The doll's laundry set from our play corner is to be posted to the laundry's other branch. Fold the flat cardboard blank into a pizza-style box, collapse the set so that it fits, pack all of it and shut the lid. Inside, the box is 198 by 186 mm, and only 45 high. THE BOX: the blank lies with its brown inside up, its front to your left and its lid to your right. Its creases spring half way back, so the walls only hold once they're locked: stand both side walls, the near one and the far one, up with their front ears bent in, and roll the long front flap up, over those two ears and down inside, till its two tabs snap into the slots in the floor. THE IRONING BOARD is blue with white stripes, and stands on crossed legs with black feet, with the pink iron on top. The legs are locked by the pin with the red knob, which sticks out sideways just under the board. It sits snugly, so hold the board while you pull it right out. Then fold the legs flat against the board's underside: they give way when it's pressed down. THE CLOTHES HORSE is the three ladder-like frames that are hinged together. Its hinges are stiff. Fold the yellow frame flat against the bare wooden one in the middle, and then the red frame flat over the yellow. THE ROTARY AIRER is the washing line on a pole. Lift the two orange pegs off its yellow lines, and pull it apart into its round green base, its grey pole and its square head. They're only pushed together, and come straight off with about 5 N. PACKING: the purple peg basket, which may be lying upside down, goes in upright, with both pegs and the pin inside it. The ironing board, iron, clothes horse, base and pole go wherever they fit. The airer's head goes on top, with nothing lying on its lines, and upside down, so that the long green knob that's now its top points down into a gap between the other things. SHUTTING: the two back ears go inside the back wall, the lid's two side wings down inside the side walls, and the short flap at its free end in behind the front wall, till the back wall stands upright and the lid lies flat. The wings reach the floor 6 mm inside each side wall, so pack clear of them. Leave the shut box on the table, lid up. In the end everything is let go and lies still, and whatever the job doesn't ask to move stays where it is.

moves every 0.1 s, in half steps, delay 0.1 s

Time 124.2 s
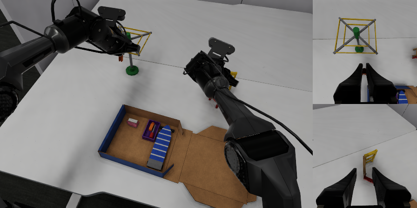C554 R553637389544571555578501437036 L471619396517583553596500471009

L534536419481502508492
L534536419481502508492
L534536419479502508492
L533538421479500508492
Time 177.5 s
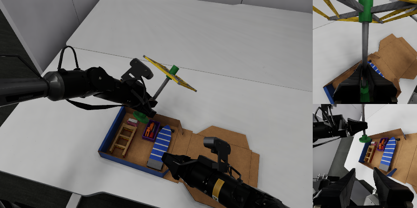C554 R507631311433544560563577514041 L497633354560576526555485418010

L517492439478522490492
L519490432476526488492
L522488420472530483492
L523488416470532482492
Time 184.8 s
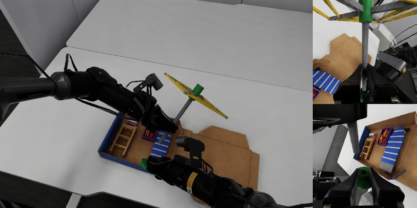C554 R496642314434553554568572514023 L511623328582552476511444418010

R500506494 L502492512506498500492
R500506494 L500494508
R501506496 L502496506
L501496504
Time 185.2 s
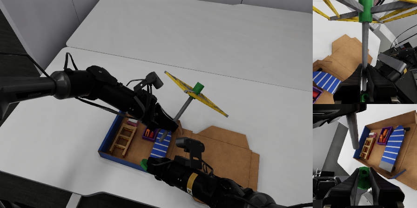C554 R496643313434553554568572514023 L511623329582552477512445417010

hold
hold
hold
hold
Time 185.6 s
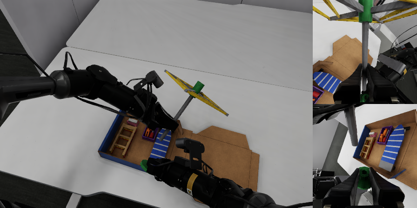C554 R496643313434553554568572514023 L511622329582553478512446417010

hold
R497500505507496489490 L471492502496488507492
R492502509517492478490 L442484507490474516492
R495502510515492479490 L445488506490476516492
R494502514517492474490 L438494508487472519492
R492502515518490470490 L428494509485468521492
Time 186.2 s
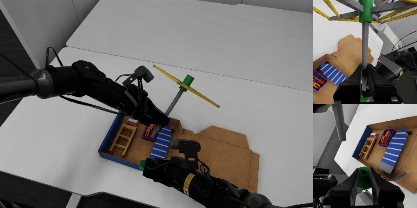C554 R495643313436554554573564522023 L504618331581556485524445420010

R496502514515492475490 L440498508489472518492
R496504514515492473490 L436496509487470519492
R492504515516490468490 L428494509487468520492
R494504514513492473490 L439498506489474518492
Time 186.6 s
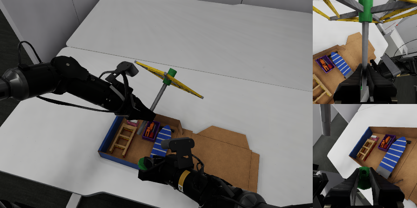C554 R494644315441558556580551532023 L494615332577563495541444428010

R494504514512490471490 L435498507487472520492
R492504515514486469490 L426496505485468521492
R493502512511488474490 L439498504487474519492
R491502513508486472490 L434496501485472519492
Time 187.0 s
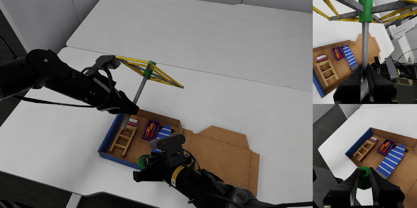C554 R493644317446562557584534542023 L484611334571570505558446439010

R490502516509484468490 L427494501483470522492
R491502513507488473490 L440494501486476517492
R491504511505484474490 L437488504487474519492
R489504514504482472490 L429484507487470520492
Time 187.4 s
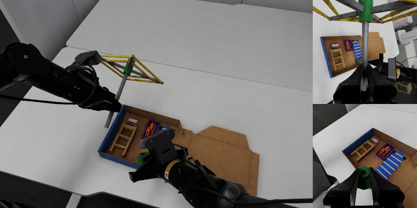C554 R491645319451567556584519550023 L474610335562578509572448453010

R491502511503484476490 L441488505490474516492
R490502509499480475490 L437488504489472518492
R488504510492480473490 L429486507487470520492
R490502507491482478490 L441488505488474516492
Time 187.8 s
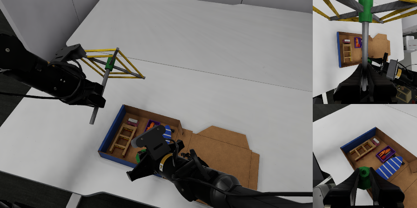C554 R489645321455572553581508558023 L463606336553584514583454468010

R490502509494476479490 L465494502493486511492
R490504509494474479490 L487502500497496505492
R487504512494468481490 L496504499
R488502516495466483490 L496504499
